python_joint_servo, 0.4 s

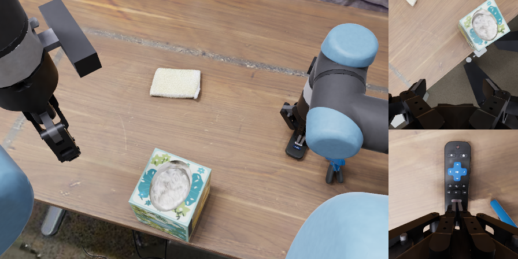R joints -181 -65 107 -132 -90 12, 569 -126 42, -1 0 -100, -23 -97 0, 1. L joints -205 -116 115 -90 -89 17, 338 244 311, 2 0 -100, -66 -75 -2, 85. Camera 150 -2 759, 46 13 -88, 26 -97 0
right.servo_j([-3.162, -1.141, 1.876, -2.300, -1.570, 0.213])
right.gripper.move(0.001)
left.servo_j([-3.578, -2.027, 2.009, -1.571, -1.557, 0.291])
left.gripper.move(0.085)

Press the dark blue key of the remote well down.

right.servo_j([-3.155, -1.185, 1.920, -2.301, -1.570, 0.221])
right.gripper.move(0.000)
